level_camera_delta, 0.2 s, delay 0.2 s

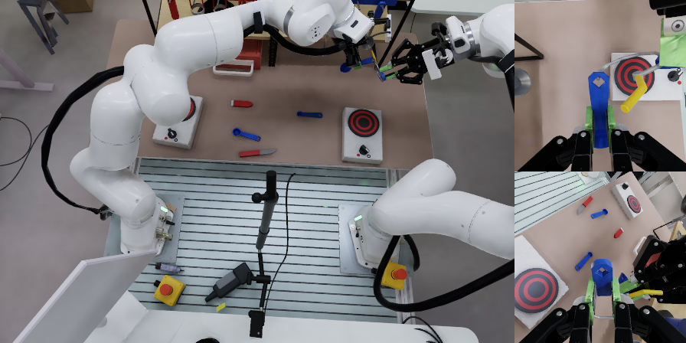R 375 850 635, -85 53 -10, -47 -64 60, 21. L 314 893 705, 49 87 -4, -7 -1 -100, 17. Camera 1130, 1 93 36, 100 -1 0

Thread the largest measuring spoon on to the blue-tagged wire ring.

R500500500500500500479 L509518500500500491483
